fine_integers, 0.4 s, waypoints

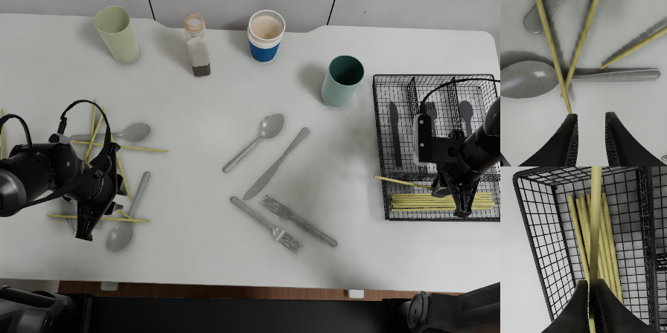R 232 -363 83, -17 8 -98, 97 -17 -18, 3. L 200 225 90, 6 -16 -99, 97 -20 9, 18. Camera -1 -1 845, 33 -1 -94, 1 -100 2
23158,-36289,8282,-22741,-19085,1140,332,19990,22539,9008,23151,18721,-764,1764

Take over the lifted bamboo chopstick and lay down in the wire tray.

23356,-40167,8171,-22028,-21082,1044,0,18810,25208,8091,22562,20608,-797,1674
